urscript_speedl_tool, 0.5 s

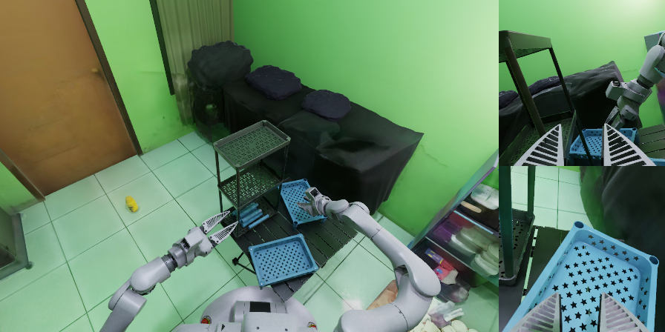R 296 1057 779, -26 70 66, 78 -25 58, 39. L -51 804 506, 72 9 69, 65 27 -71, 40. Camera 1187, 2 72 70, 100 -2 0

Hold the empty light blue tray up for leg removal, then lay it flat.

speedl(in_tool([-0.012, 0.053, 0.022, -0.04, -0.01, 0.23]), a=5) # right
rq_move(168) # right
speedl(in_tool([0.001, 0.000, 0.000, 0.00, 0.00, 0.00]), a=5) # left
rq_move(167) # left
